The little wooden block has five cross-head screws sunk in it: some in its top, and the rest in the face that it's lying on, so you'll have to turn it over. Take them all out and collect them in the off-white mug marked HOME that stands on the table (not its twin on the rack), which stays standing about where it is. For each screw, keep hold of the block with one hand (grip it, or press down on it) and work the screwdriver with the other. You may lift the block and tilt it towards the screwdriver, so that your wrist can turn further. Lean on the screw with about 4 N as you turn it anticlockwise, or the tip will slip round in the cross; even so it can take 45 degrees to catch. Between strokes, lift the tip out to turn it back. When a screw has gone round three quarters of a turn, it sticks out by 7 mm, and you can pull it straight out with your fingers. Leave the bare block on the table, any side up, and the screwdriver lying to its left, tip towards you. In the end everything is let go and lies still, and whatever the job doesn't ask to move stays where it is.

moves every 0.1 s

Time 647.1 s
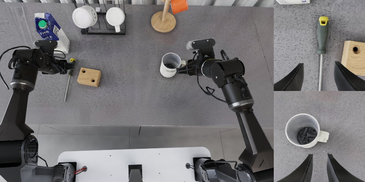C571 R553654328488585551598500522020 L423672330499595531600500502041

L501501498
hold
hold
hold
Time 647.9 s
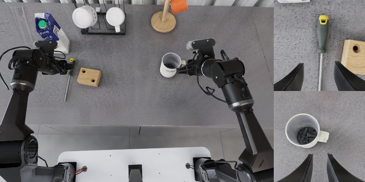C571 R553654328488585551598500522020 L423672330499595531600500502041

hold
hold
hold
hold
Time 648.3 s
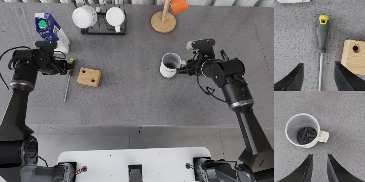C571 R553654328488585551598500522020 L423672330499595531600500502041

done
